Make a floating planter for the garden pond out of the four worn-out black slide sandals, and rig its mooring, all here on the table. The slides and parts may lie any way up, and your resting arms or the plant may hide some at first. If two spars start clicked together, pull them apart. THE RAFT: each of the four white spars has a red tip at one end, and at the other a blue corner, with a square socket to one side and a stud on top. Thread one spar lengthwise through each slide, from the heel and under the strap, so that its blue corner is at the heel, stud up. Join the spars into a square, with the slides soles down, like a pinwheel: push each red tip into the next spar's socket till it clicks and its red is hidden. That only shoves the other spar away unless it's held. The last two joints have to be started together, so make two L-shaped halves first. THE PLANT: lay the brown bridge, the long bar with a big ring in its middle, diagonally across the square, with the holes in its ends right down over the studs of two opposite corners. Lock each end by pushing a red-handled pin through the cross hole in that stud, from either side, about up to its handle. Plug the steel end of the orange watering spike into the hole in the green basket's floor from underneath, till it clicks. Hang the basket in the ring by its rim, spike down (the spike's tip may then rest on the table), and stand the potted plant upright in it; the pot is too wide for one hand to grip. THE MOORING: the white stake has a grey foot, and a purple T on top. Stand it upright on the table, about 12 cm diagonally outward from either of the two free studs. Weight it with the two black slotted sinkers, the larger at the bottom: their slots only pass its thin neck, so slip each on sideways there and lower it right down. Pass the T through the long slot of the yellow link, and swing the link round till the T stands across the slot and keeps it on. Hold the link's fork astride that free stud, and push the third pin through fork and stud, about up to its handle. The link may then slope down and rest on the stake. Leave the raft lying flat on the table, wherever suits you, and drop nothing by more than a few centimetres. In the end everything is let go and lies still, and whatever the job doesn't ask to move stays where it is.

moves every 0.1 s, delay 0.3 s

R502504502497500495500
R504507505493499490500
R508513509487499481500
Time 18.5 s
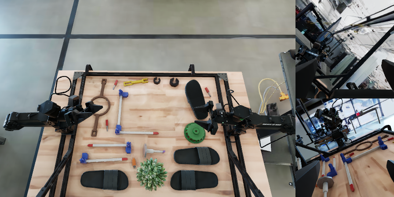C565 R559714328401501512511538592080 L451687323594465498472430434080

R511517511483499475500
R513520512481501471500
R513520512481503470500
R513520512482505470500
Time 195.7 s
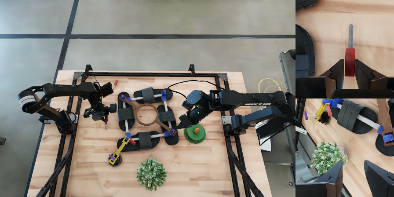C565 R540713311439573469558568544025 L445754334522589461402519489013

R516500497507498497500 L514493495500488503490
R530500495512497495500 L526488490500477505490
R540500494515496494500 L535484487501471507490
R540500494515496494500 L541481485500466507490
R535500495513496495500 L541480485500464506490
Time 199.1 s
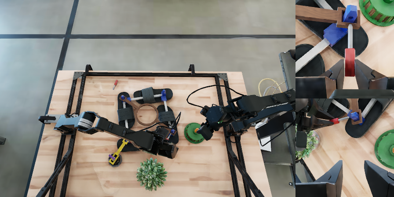C565 R562712307450586487560544567025 L528742303543586529580479444012

L505499507
L505500507
L506500508
L506500509
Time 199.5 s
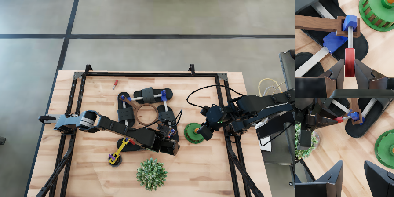C565 R562712307450586487560544567025 L530742306543585530580479444012

L506500509
L506499509
L506500508
L504500504
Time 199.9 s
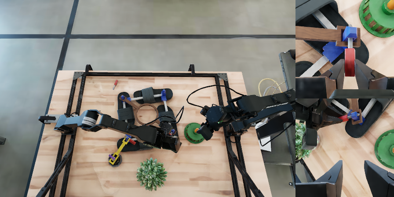C565 R562712307450586487560544567025 L532742309543585530580479444012

L501500501
hold
hold
hold
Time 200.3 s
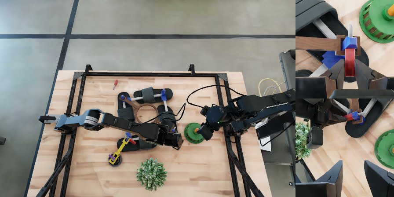C565 R562712307450586487560544567025 L534742311543586529580479444012

L500500500500500500515
L500500500500500500515
L500500500500500500512
hold
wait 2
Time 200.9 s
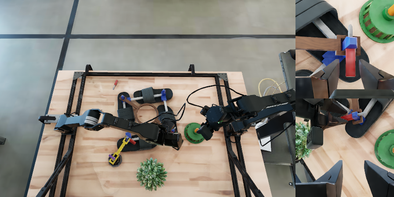C565 R562712307450586487560544567025 L533742311543586529580479444025

hold
L499490500
L499479500
L496474504501503502500
L494476507502505504500
L485486517506513509500
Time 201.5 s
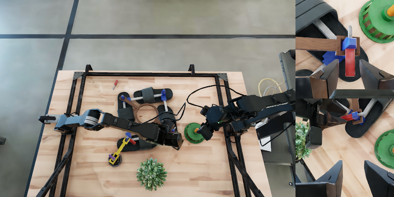C565 R562712307450586487560544567025 L533737311542586529580480443025

L478496525508520514500
R504509504501502494519 L472502532510526518500
R506518509501504488519 L469502535510528519500
R511534516502508479511 L468501536508530519500
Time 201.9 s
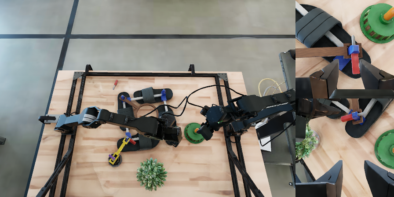C565 R562712307450586487560544567025 L528733317538588528571493430025

R514544521503510472500 L468501536507531519500
R515545521504511472500 L468501535506531518500
R513540518504510475500 L468501536506531518500
R509528513503507483500 L468501535504532518500
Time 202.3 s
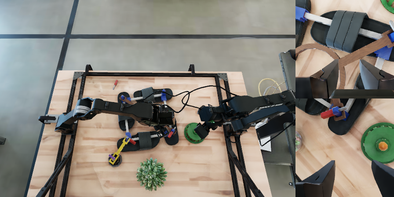C565 R567724313474596493575525562043 L516733332525593525536515408025

R506519510503505488500 L468501535503532518500
R503509504501502495500 L468503535502532518500
R502503501 L468504536501532518500
L468506536500533517500
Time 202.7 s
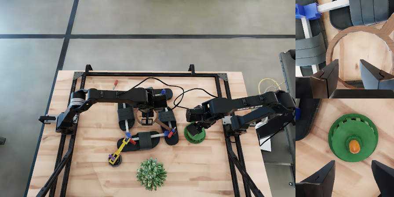C565 R571735319499600499584501554043 L503733346512597522488524404025

L469507536499533516500
L469509535497533516500
L468510535496533516500
L468511535495533516500
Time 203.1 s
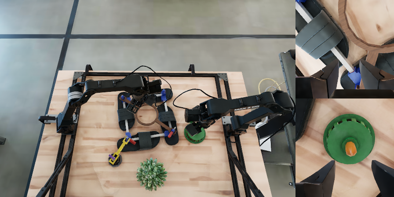C565 R571736319501600499585500553043 L491735361499598519442515420025

L468512536494533516500
L468511536492533515500
L468510535491532514500
L469510535490532514500
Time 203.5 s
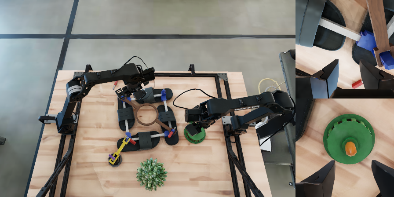C565 R571736319501600499585500553043 L478739375486598515411494454025

L469510535490532514500
L473508532490528512500
L476507527491524510500
L484505519493516506500
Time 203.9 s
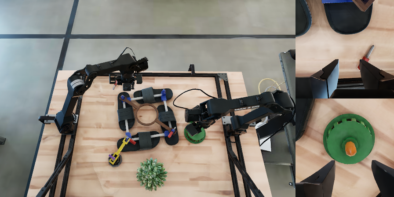C565 R571736319501600499585500553043 L465744391472596510404472505025

L489504512495512504500
L496501506498506502500
L499500502
hold
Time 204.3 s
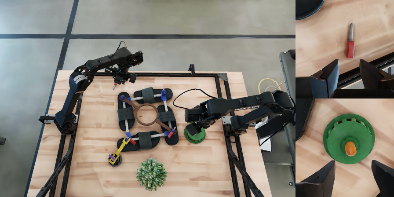C565 R571736319501600499585500553043 L458746398467594508410466528025

hold
hold
hold
R499513500 L497508501
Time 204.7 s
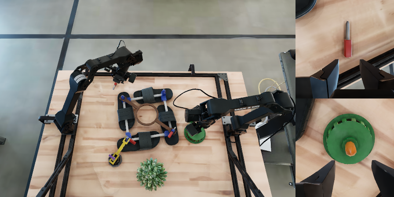C565 R571737319501600499585500553043 L458746398466594508411465529025

R499525500 L494515501
R500533500 L491524503
R500534500 L489528504
R500526500 L490525503
R500519500 L492519502
R499509500501500500460 L494514501
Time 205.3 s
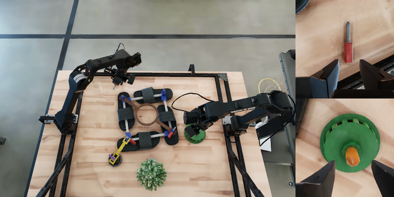C565 R571749319500600499585500553043 L455756400467594509411466528025

R501503500501500499460 L495512501
R500500499500500500470 L497507501499501500475
R500500499500500500482 L499502501500501500475
R500500500500501500482 L499500500500500500486
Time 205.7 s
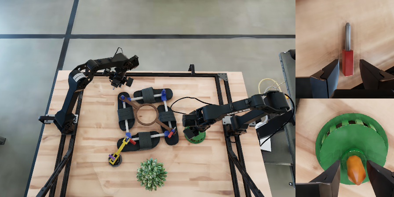C565 R571752319501600500584499554019 L453761400467594509411466529025

R500500500500501500482 L500500499500500500487
R500500500 L500500500500500500487
L500500500500500500487
R501492500 L500491500
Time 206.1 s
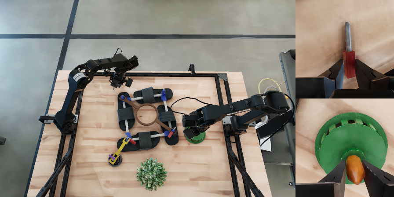C565 R571752319501600500585499553019 L452761400467594509411466530014

R501483501 L499483499
R500480500 L500480500
R499483500 L500482500
R499491500 L500490500
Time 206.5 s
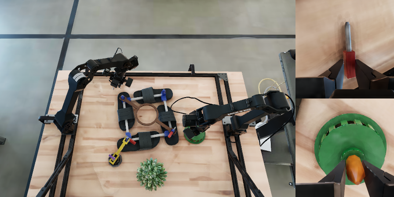C565 R571749319501600500585500553019 L452758400466594509411465530014

R500497500 L500497500
hold
hold
hold
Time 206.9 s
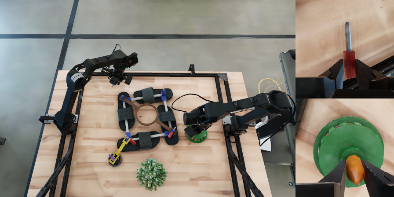C565 R571745319501600500585499553019 L452754400466594508411465530014

hold
hold
L504490496499501499490
L508480493497503498490
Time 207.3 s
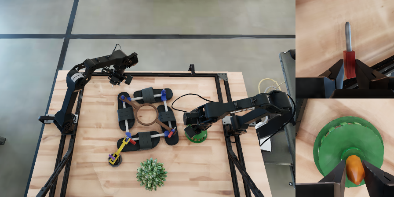C565 R571745319501600500585499553019 L452754400467594509411466530014

L517467487495506495490
L523460482493508493490
L533471474491512490490
L541484468489515488490
L543499468489516487490
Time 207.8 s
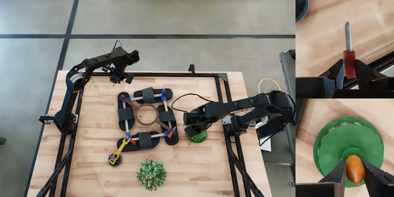C565 R571745319501600500585499553019 L460741394474596503412474540013

L539506470490515488490
L528510479494511491490
L518509486496507494490
L508504494498503497490
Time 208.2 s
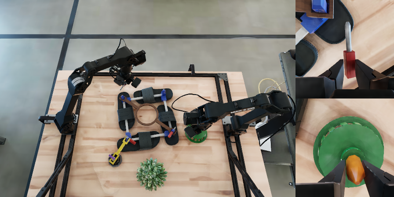C565 R571745319501600500585500553019 L473740383488599494419494558013

L502501499
hold
hold
L498500497
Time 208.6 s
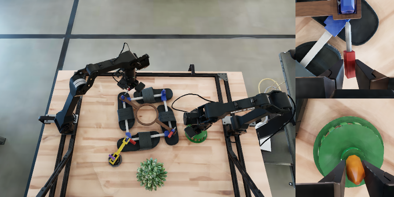C565 R571745319501600500585500553019 L478742380493599492422500563013

L495500494
L495500493
L496500493
L496500494
L495500493
